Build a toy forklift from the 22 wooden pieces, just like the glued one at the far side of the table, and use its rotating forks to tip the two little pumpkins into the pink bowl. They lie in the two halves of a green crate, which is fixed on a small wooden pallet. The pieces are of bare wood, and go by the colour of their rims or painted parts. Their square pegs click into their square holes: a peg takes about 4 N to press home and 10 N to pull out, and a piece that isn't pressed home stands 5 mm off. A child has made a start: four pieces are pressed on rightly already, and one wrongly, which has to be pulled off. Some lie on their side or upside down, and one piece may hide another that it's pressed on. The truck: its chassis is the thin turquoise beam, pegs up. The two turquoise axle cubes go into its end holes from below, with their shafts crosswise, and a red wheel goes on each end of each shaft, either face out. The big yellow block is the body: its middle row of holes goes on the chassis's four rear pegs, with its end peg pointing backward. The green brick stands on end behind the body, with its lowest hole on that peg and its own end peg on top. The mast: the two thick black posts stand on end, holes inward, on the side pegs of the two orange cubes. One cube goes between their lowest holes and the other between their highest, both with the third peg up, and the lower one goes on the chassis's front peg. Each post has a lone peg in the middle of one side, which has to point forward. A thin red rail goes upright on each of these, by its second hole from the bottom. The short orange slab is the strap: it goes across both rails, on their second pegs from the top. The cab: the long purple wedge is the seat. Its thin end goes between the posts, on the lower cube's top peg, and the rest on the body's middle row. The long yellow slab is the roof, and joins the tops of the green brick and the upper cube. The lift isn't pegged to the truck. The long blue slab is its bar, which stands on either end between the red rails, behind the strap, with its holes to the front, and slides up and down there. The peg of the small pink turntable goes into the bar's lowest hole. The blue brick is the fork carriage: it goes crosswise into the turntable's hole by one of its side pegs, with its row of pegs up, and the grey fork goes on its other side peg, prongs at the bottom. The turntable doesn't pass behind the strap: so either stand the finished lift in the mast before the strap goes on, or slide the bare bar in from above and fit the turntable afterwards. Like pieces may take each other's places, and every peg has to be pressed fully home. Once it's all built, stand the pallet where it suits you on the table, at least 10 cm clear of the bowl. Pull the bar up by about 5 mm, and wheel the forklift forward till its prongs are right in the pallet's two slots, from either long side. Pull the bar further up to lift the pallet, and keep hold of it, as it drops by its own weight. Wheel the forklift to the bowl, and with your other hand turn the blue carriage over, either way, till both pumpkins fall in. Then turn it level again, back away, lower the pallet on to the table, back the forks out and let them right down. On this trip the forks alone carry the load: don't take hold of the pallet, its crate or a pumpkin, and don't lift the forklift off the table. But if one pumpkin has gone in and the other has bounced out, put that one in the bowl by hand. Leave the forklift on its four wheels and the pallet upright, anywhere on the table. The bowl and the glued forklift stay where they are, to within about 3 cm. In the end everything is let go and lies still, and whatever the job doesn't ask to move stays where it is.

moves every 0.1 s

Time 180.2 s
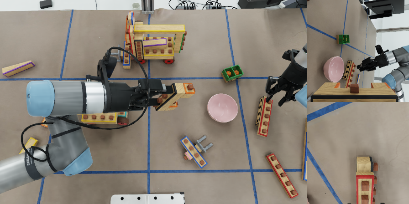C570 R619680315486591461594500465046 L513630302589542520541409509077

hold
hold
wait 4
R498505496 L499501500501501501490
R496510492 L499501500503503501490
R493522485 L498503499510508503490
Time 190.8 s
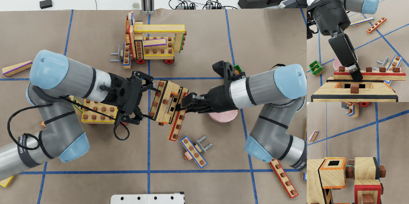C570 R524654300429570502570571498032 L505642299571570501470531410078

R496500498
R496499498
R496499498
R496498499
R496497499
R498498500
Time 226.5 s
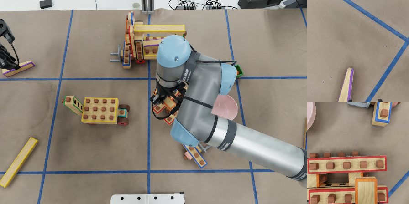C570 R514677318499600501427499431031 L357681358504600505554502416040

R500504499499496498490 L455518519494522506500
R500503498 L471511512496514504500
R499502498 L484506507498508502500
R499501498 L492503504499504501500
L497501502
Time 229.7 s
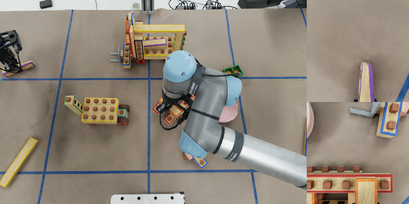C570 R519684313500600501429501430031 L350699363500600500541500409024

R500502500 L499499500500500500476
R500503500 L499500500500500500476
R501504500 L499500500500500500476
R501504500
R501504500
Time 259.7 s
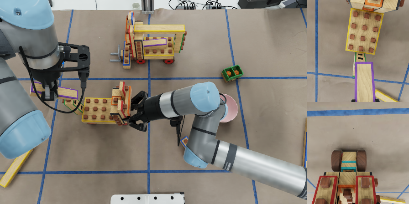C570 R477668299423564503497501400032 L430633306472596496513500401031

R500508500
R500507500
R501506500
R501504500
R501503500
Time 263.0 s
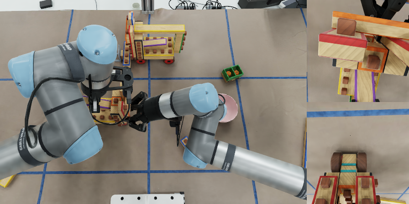C570 R476670299423564503497501400032 L452656306471596496513500401031

L499504499
L499503499
L499502499
hold
hold
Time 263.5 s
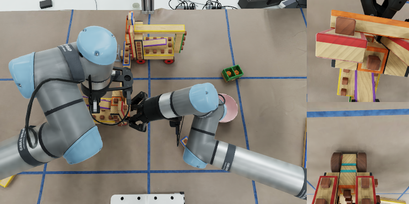C570 R477670299423564503497501400032 L452657306471596496513500401031

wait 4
L501500500
hold
L503502500
L506503500
L507504500
L508504500
L507503501
L505502501
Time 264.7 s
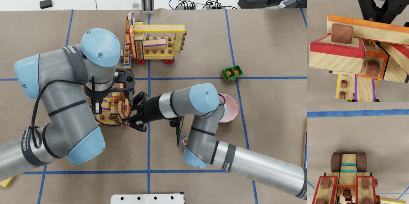C570 R477670299423564503497501400032 L453659306471596495513499401031

L504501500
L503500499
L502499498
L502499497
L501499498
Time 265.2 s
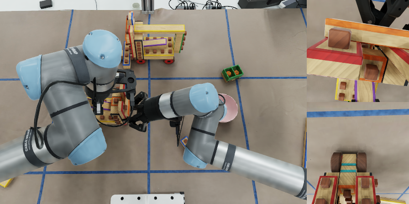C570 R477670299423564503497501400032 L454659305471596496513499401031

L501499498
L501499501501504499490
L501500502501507498490
L502500505500512497490
L502501506500515496490
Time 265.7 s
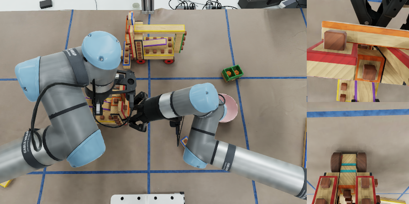C570 R477670299423564503497501400032 L454659306472596498508500400031

L502501506500513497490
L502501505500511497490
L501501503500507497490
L500501502500504498490
L500503501500502495490
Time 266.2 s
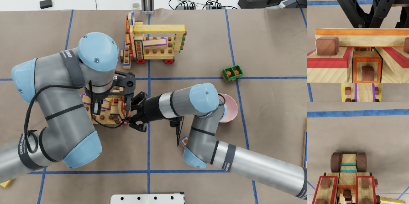C570 R477670299423564503497501400032 L455659307475597500498500400031

L500505500500501492490
L500508500499501487490
L500510500499500483490
L500512500499500480490
L500513500499500478490
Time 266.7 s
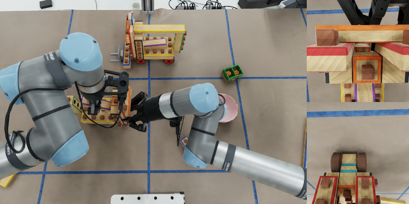C570 R477670299423564503497501400032 L455662307488599500497500400031

L501512500499500479490
L501511500499500480490
L502510500499500481490
L504511500500500482490
L505512500500500481490
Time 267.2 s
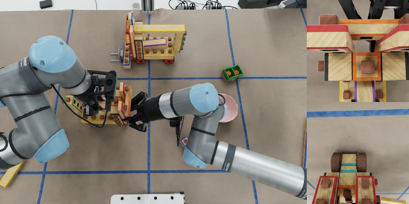C570 R477670299423564503497501400032 L456666307509600500497500400031

L506514500499500480490
L506514500499499481490
L506513500499499482490
L504510500499499486490
L503507500499500490490
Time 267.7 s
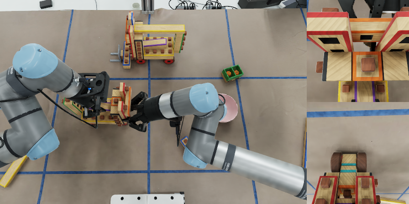C570 R477670299423564503497501400032 L458669307527596500497500400031

L501505500500500494490
L500503500
hold
hold
hold
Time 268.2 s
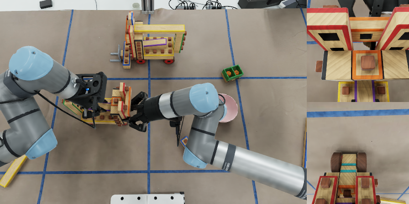C570 R477670299423564503497501400032 L458670307532595500497501400031

hold
hold
hold
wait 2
L499501499500500498490
hold
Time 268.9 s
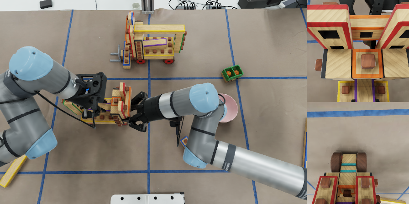C570 R477670299423564503497501400032 L458670307532595500497500400031

hold
hold
hold
L500501499
L500502499
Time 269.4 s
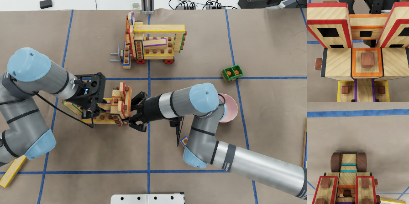C570 R477670299423564503497501400032 L458671307533594500497501400031

L500503500
L500503500
L501503500
L502502500
L502502500
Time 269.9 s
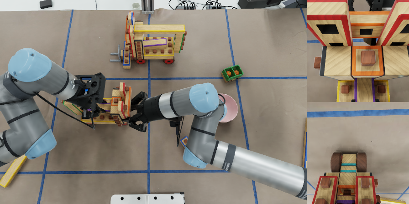C570 R477670299423564503497501400032 L458672307533594500497501400031

L503502501
L503502501
L503502501
L502502501
hold
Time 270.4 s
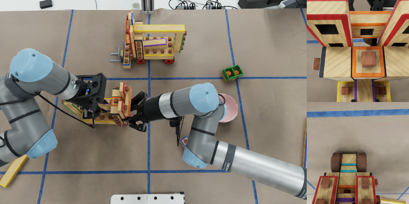C570 R477670299423564503497501400032 L458672307533594499497500400031

L501501500
L501501500
L501501500
L500501500
hold
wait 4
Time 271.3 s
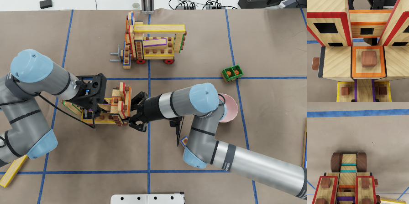C570 R477670299423564503497501400032 L458673307533594500497501400031

L500501500
L500503500
L500505500
L500506500
L500508500
L500508500
L500507500
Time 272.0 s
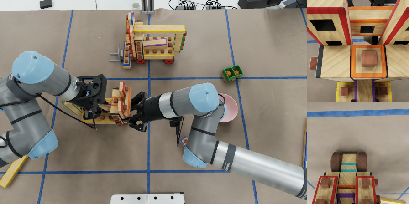C570 R477670299423564503497501400032 L458674307534594500497501400031

L500505500
L500504499
L499503499
L499503499
L499503499
L499503499
L499503499
L499503499
L499503499
L499503499
L499503499
L499503499
L499503499
L499503499
L499503499
R500500500501500500514 L500501500500500501514
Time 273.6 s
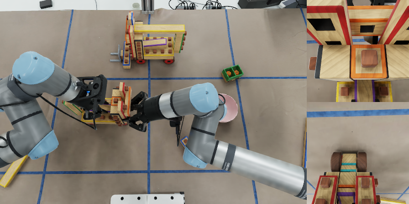C570 R477670299423564503497501400032 L459674307534594500497501400031

R500500500501500500508 L500500500500500501510
R500500500501500500508 L500500500500500501510
R500500500500500500508 L500500500500500501510
R504496499500500500507 L500498500500500501509
R508492498 L501495500
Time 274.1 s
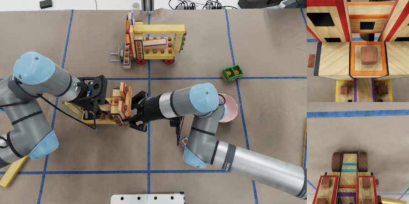C570 R477670300423564503497501400040 L458675307533594500497501400041

R521483497 L501486500
R533476497501499499500 L501478500
R545479493504497495500 L501465501
R554485487506495492500 L501453501
R569495479511492485500 L499445500
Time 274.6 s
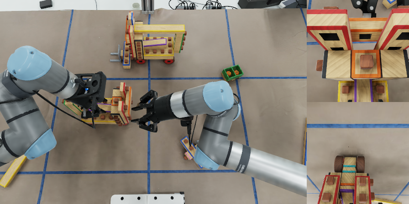C570 R487665297425566503499504400040 L458668307533595500497501400041

R581504471514489480500 L498441499
R593511465517487475508 L487449493500495499500
R600515460519485472508 L477459487500491499500
R605517458520484470508 L457481476500483499500
R607517457521483469508 L439499466500477499500
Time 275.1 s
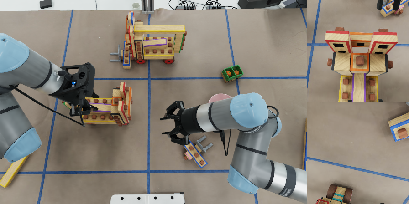C570 R511668289441580507513518402045 L455655305533594501501501400041

R609517457521483469500 L425515459500472499500
R609517456521483468500 L416526452500468499500
R609516457521482468500 L411531449500466499506
R609516457521482468500 L408534447500465499506
R609515458521482468500 L406535447500464499506
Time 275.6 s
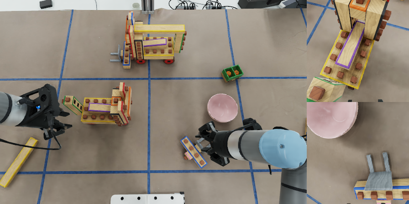C570 R547675275471594520540531413048 L429663290531594513536501407043

R609515458521482469500 L405536446500464499506
R609515458521483469500 L405536446500464499500
R609515459521483469500 L405536446500464499500
R608514459522482469500 L404536446500464499500
R608514459522482469500 L404536447500464499500
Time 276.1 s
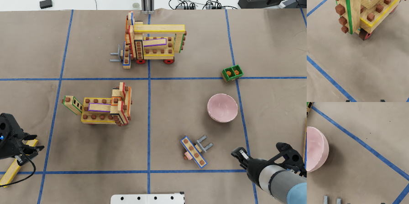C570 R580681262497593537564531429048 L401675274525594523567500426047

R607513460522482469500 L407535449500466500500
R606513460522482469500 L411533452500467500500
R605512460521482469500 L426527461500473500500
R604512461521482469500 L440521469501478500500
R603512461521481470500 L460514479501486500500
